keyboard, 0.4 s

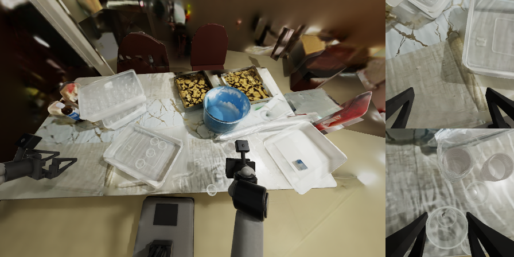R 170 500 85, 2 88 47, 100 0 -4, 46. L -528 434 94, 16 85 51, 96 0 -29, 89. Base. Camera 621, -2 89 45, 100 2 0

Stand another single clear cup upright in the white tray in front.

R> a104 r9 k1 q23 x1
